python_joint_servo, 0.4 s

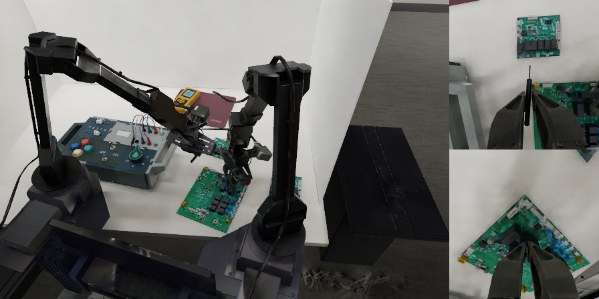R joints 33 17 46 10 31 76, 212 -127 34, -11 6 -99, -78 -63 4, 0. L joints -58 16 33 39 31 -82, 264 2 88, 41 -5 -91, -15 -99 -2, 7. Camera -368 -282 819, 66 20 -72, 29 -96 0
right.servo_j([0.573, 0.293, 0.804, 0.166, 0.539, 1.333])
right.gripper.move(0.000)
left.servo_j([-1.005, 0.271, 0.582, 0.687, 0.542, -1.436])
left.gripper.move(0.007)

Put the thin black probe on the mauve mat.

right.servo_j([0.577, 0.252, 0.806, 0.152, 0.577, 1.347])
left.servo_j([-0.863, 0.323, 0.479, 0.609, 0.502, -1.220])
left.gripper.move(0.000)
